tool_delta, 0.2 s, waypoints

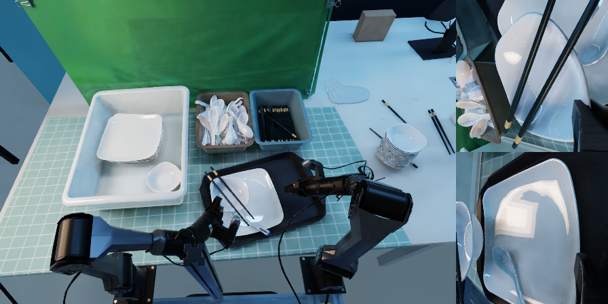R 194 853 400, -71 66 24, 70 69 16, 16. L -49 814 313, 31 68 67, -32 74 -59, 2. Camera 926, -2 83 55, 100 3 0

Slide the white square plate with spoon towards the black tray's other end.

R500500500500500500499 L500500500500500500498
